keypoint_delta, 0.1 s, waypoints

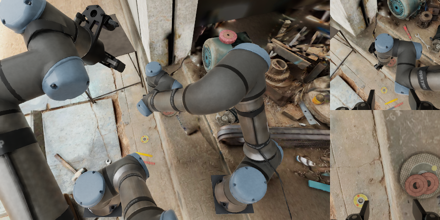R -53 995 627, 1 100 0, 99 -1 12, 62. L -158 471 446, 28 87 41, 83 -1 -55, 51. Camera 1051, 0 86 51, 100 0 0

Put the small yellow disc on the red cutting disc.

R445578440493500499507500501 L501501500495500502503499497
